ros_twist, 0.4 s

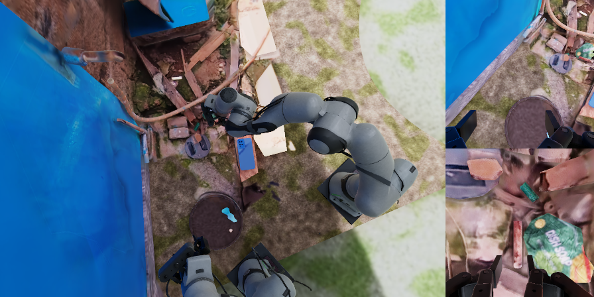R 686 -95 58, 8 11 -99, 94 -34 4, 37. L 343 363 502, 47 -2 -88, 2 -100 3, 88. Camera 415 130 1429, 10 -9 -99, -67 -74 0

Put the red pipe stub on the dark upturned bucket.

right_twist: {linear: {x: 0.005, y: 0.010, z: -0.080}, angular: {x: 0.00, y: 0.00, z: 0.00}}
right_gripper: {position: 0.036}
left_twist: {linear: {x: 0.000, y: 0.000, z: 0.000}, angular: {x: 0.00, y: 0.00, z: 0.00}}
left_gripper: {position: 0.088}
